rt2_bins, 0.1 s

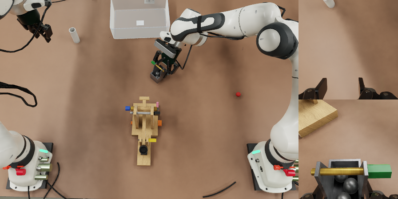R 438 -56 27, -48 45 -75, 69 72 -1, 68. L 429 443 331, 0 0 -100, -41 -91 0, 54. Camera -239 -15 1154, 42 1 -91, 0 -100 -1

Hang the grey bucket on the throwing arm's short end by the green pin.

0 129 128 128 133 134 128 57 131 124 126 131 127 119 102
